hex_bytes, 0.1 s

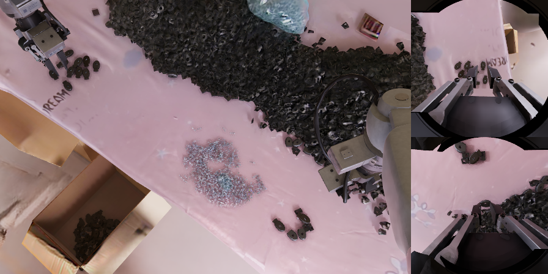R 289 903 304, -1 100 0, -35 0 94, 21. L -333 877 580, 17 97 -19, -76 1 -65, 23. Camera 953, 0 91 42, 100 0 0

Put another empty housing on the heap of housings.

77884E8368027EF7FEFFF800800800800800800C32
